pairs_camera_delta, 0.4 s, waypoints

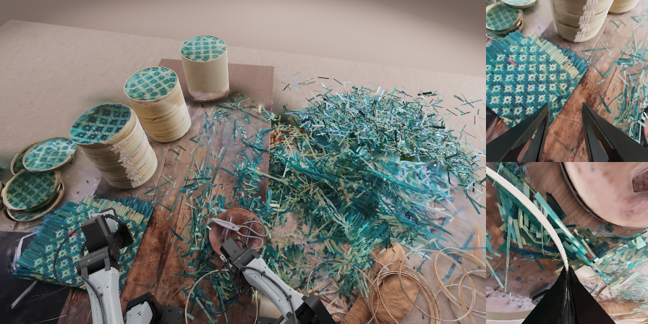R 14 426 914, 2 59 81, 73 -56 39, 3. L -424 242 871, -27 -3 96, 90 -36 24, 47. Camera 1111, 0 -57 -82

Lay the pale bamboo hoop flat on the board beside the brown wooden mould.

R: position x=-8 y=+16 z=+38 rotation rx=+1.5 ry=-0.9 rz=+1.2 grip=-3 | L: position x=+0 y=+0 z=+0 grip=-1
